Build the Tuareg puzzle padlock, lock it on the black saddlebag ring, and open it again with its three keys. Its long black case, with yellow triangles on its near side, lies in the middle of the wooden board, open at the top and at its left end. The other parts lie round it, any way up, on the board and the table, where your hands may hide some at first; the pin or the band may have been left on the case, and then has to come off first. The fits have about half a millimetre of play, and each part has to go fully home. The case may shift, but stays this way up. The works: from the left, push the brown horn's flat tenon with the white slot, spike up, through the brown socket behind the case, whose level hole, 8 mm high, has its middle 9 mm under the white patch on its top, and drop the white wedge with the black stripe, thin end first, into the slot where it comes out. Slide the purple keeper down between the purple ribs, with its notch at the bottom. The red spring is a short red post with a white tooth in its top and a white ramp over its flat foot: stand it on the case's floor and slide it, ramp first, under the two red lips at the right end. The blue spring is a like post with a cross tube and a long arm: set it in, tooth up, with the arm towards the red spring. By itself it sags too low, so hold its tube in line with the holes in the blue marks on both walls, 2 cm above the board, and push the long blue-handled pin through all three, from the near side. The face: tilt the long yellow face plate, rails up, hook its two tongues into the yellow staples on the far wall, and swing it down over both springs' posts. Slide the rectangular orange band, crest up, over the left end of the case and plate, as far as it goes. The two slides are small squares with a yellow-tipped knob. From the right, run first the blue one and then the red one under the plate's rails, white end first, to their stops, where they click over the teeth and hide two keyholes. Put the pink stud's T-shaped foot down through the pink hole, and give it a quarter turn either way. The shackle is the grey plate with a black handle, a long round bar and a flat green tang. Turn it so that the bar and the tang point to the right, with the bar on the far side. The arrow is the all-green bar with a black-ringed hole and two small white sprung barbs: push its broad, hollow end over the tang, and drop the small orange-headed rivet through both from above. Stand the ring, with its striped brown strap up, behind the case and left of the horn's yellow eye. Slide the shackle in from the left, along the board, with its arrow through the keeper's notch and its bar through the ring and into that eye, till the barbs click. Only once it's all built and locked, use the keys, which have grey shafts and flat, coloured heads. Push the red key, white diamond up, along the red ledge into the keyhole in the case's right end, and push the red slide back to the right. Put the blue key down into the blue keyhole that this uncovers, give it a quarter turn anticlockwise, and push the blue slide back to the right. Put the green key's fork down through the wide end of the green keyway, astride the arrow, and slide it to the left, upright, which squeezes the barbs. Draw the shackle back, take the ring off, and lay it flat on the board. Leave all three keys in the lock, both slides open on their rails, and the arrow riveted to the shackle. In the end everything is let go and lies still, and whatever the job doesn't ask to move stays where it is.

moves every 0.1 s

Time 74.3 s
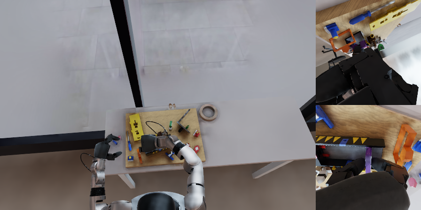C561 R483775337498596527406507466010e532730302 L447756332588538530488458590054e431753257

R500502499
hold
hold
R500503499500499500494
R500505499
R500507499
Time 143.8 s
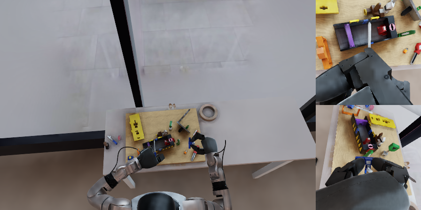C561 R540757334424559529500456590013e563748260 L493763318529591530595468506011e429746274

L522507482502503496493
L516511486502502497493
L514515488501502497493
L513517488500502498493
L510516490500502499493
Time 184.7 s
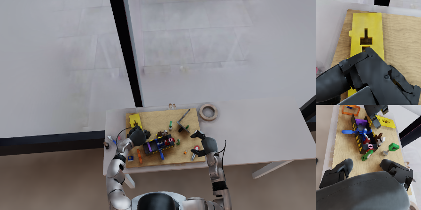C561 R540757334424558529500456590055e563748260 L467786360486582556598502522066e448743293

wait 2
L500502499500500499496
L500503499
L500503499
L500502499
L500502499
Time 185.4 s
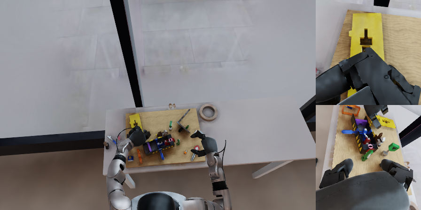C561 R540757334424558529500456590055e563748260 L467786360487581557598501522066e449743293

L500502499
L500502499
L500502499
L500502499
L500502499
L500502499499500501460
L500501499499501501460
L502502498498501500460
L502502498498501500460
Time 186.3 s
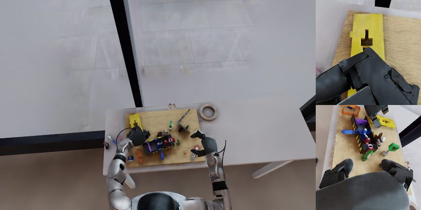C561 R540757334424558529500456590055e563748260 L467786360486581557597501522059e449743293

L501502498499501500460
L501502498
L501502498
L501502498
L501501499
L501501499
L501489499
L501476499
L503478500
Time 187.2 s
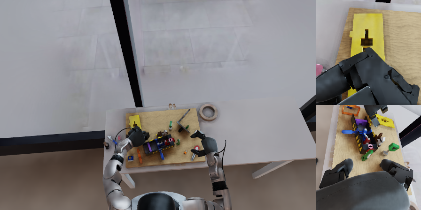C561 R540757334424558529500456590055e563748260 L466785358484583553598506520059e445742292

L505481505503499497490
L503486508504498496490
L499487508505497497490
L498487509505497497490
L498487509505497497490
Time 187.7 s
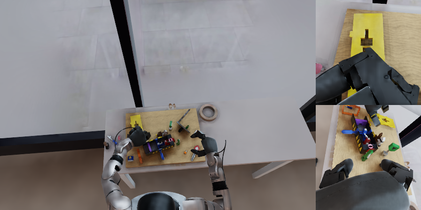C561 R540757334424558529500456590055e563748260 L468783358486584553598504520059e443742292

L497490507504497498490
L498492505503498499490
L499494504
L500497502
hold
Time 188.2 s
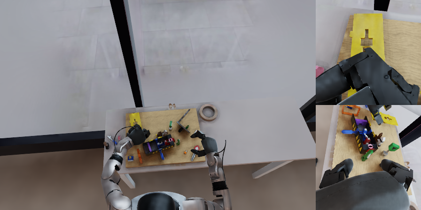C561 R540757334424558529500456590055e563748260 L467781359486582555598502522059e443741292

hold
hold
R494499499506496496496 L504491495493498497490
R488497497512492492500 L507481490486496494490
R484497496515489489500 L513473485481495491490
R482498495516489489500 L516471484480495489490
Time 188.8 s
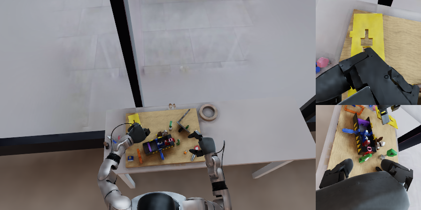C561 R536755333427561530488444582055e563748260 L468774356488590541596500529059e439738291

R482498495516489489500 L516471484480495489490
R482497495516488489500 L514471484480495490490
R483498495516488489500 L513473484479495490490
R482497496517488489500 L513473484479495490490
R482497496517488489500 L512475484480495489490
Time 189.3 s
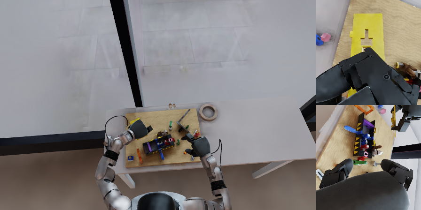C561 R529753331432564535465429562055e563748261 L473763350498599511592497540059e438734293

R482497495516488489500 L513476484480495489490
R482497495516489489500 L513478484480495489490
R482497495516489490500 L513478485480495490490
R482496495517488490500 L512480485480494490490
R482496495517488489500 L512480485481494490490
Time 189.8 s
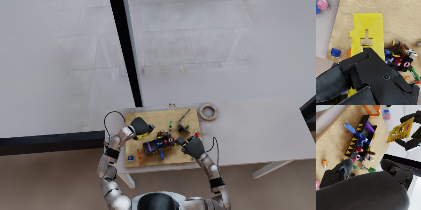C561 R522751329436565540445424535055e563747264 L478754344513597481587498549059e440733295

R483497495516488489500 L511482485481494490490
R483497495516489489500 L511482485481494490490
R482497495516488490500 L511483486480494490490
R482496495516488490500 L512484486480494490490
R482496495516488489500 L511485486481494490490
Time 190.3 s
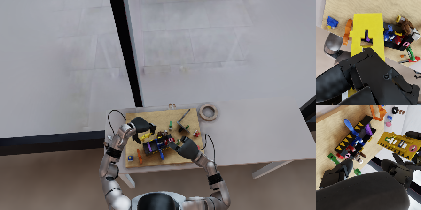C561 R515749327439564546429430505055e562747268 L482747338530584455581503559059e442733296

R482496494516488489500 L511485485481494490490
R482496494517488490500 L511485485481494490490
R482496494517488490500 L511486485480494490490
R482496495517489489500 L510486485480493491490
R482496495516488489500 L510487485480493491490
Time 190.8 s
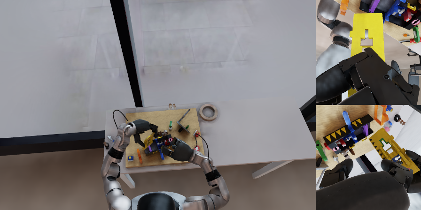C561 R507747325441561553420445475055e562745273 L487741332547563438575510566059e443733296

R482496495516488490500 L507491490487496494490
R482497494516488490500 L504496495494499497490
R482497494516489490500 L501500498
R482496494516488490500
R487497496510492494500
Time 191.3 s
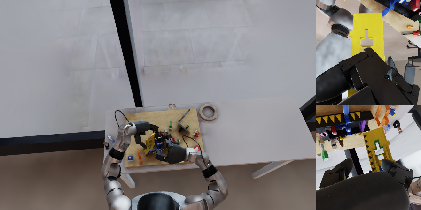C561 R501745324442557558419467451055e561743278 L488739330551555434573512567059e444734296

R488498496509493494500
R489498496509493494500
R488497496510492494500
R492499497506495497500
R492499498505495497500
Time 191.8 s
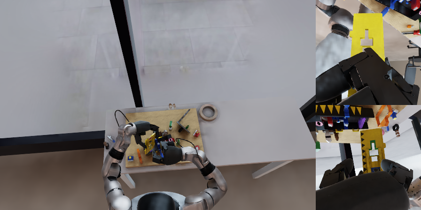C561 R497745323441555560422481441055e560742281 L488739330551555434574512566059e444734296

R491497498506495497500
R490496497508494496500
R490497496508494496500
R492498497505495497500
R495499498502497499500
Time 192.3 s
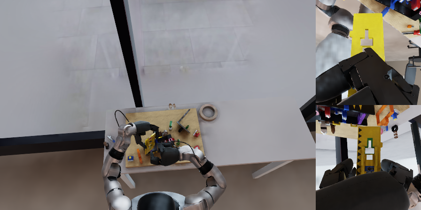C561 R494744322441552561425492434055e559740284 L488739330550555434574512566059e444734296

R497499499
R498499500
R498499499
R498499500
hold
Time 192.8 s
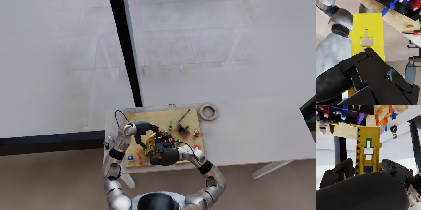C561 R494744322440552561426492434055e559741284 L488739330550555434574512566059e444734296

hold
hold
hold
R495503504501500502500
R492505508
R494506508
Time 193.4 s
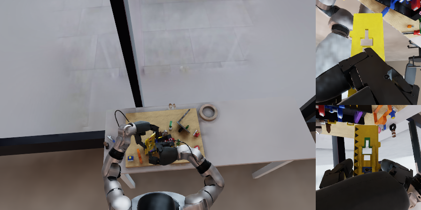C561 R492744323438550561426490433055e557741285 L488739330550555434574512566059e444734296

R496506507501500501500
R496506506e499496504
R495505507501500502500e500494506
R496505506
R495505504500500502495
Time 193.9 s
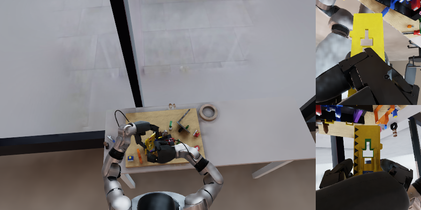C561 R490747325437549561427489433055e556740287 L488739330550555434574512566059e444734296

R495504505500500500495
R495504506
R498503504e500494505
R500502502e503494503
hold
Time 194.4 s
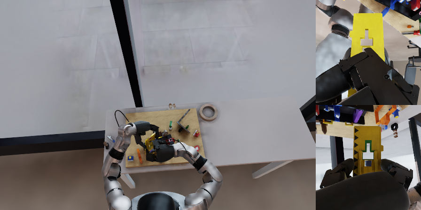C561 R488748327437549560427490432052e555739288 L488739330550555434574512566059e444734296

hold
hold
hold
R499499502500501501491
R498500503500501501491
R498500502500500501460
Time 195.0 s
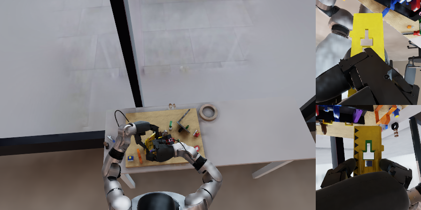C561 R488748327437549561426489433042e555739289 L488739330551556434574512567059e444734296

R498500501500500500460
R499500500501500500467e502494503
R499500500501500500467e502494502
R499500500500500500467
hold
